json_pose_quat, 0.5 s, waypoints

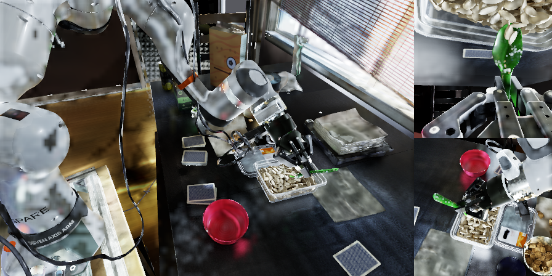R 586 -196 119, 4 -81 -59, 100 4 2, 14. Camera 164 -395 579, 38 66 -65, 85 -53 -3
{"arm": {"position": [0.586, -0.196, 0.119], "rotation": [0.333, 0.621, 0.638, -0.310], "gripper": 0.014}}

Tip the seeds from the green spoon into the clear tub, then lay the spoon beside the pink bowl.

{"arm": {"position": [0.597, -0.200, 0.142], "rotation": [0.374, 0.609, 0.614, -0.337], "gripper": 0.000}}
